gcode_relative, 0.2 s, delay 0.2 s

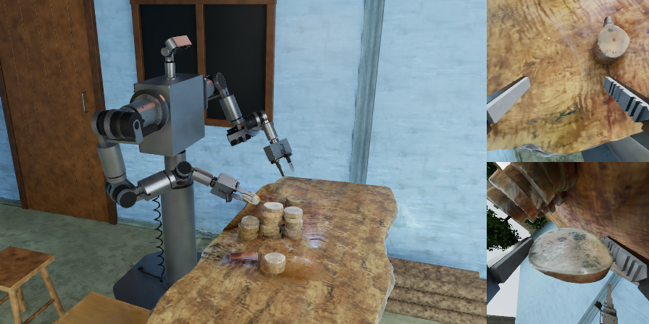R 403 -128 122, 86 26 -43, -50 58 -65, 71. L 475 237 117, 48 -16 -86, -31 -95 0, 78. Camera 946 -1678 880, -32 88 -34, 94 34 0

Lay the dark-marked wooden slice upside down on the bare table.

T1 G91 G1 X7.4 Y45.7 Z-23.5 A12.2 B7.2 C-3.3 S51.3
